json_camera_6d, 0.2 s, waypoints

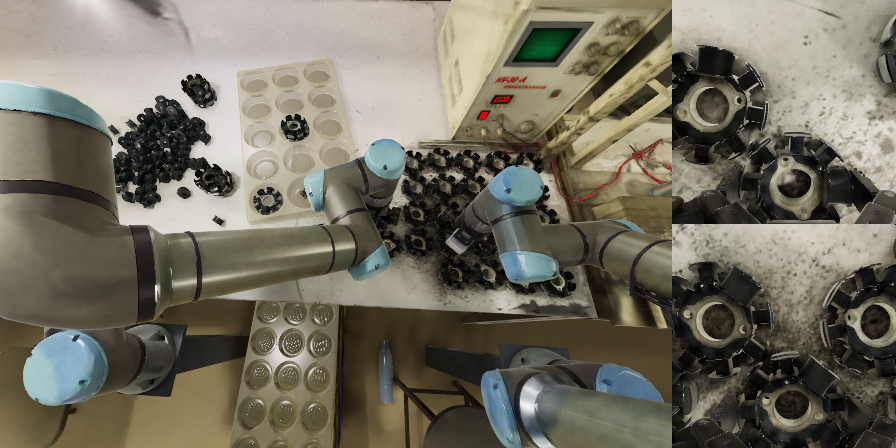R 323 50 760, 1 37 93, -71 -65 27, 87. L 96 -9 792, 1 36 93, -95 -27 12, 87. Camera 745, -1 -37 -93
{"right": {"position": [0.323, 0.050, 0.760], "rotation": [-0.701, 0.666, -0.256, -0.713, -0.647, 0.270], "gripper": 0.087}, "left": {"position": [0.096, -0.009, 0.792], "rotation": [-0.297, 0.890, -0.345, -0.955, -0.273, 0.119], "gripper": 0.087}}

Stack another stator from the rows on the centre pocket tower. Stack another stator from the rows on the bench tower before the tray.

{"right": {"position": [0.322, 0.051, 0.763], "rotation": [-0.701, 0.666, -0.256, -0.713, -0.647, 0.271], "gripper": 0.088}, "left": {"position": [0.096, -0.011, 0.787], "rotation": [-0.296, 0.891, -0.345, -0.955, -0.272, 0.119], "gripper": 0.047}}
